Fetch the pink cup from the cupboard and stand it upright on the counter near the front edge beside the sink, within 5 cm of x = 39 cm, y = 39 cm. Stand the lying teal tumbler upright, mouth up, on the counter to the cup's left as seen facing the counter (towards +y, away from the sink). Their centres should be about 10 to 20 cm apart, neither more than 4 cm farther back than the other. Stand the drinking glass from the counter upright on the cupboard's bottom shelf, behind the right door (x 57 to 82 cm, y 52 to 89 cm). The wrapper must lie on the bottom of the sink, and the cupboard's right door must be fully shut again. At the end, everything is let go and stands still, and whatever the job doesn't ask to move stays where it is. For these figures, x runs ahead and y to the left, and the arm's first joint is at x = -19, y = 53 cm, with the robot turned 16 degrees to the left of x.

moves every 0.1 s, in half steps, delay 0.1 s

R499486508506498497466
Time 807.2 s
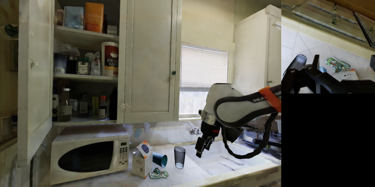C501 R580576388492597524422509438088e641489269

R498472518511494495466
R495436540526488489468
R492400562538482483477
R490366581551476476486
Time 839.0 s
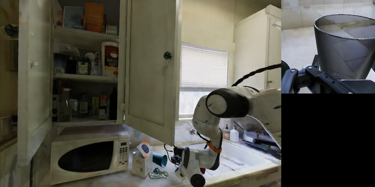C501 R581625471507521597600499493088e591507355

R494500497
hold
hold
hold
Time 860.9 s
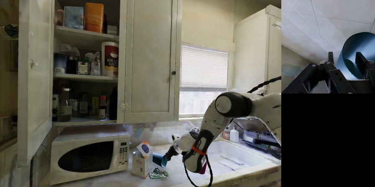C501 R553628471462572558445533423044e609512366

R497506506
hold
hold
hold
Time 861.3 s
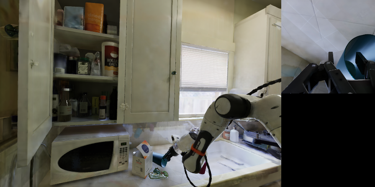C501 R553629472462572558446533423044e609514367

hold
R500498496
R500498496
R500498496
R500498496
R500498496
R500498496
R500498496498500500460
R500498496498500500460
R500498496498500500460
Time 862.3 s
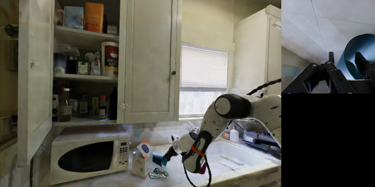C501 R552629472462572558446533423038e609514367

R502496498500500500467
R504496499500500500476
R504498499500500500484
R502500498500500500491
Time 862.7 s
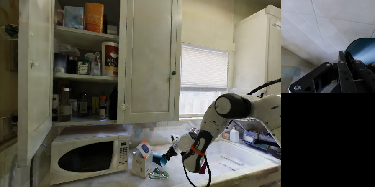C501 R552629472462572558446533423008e609514367

R500500496500500500491
R500500496500500500491
R500500496
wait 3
R502488498
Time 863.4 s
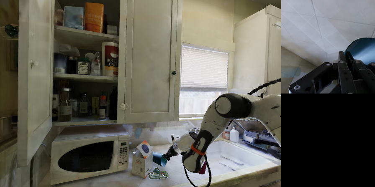C501 R553629472462572558446533423008e609513367

R504476500
R512450501500498496491
R520428502499496490491
R532420498497490473491
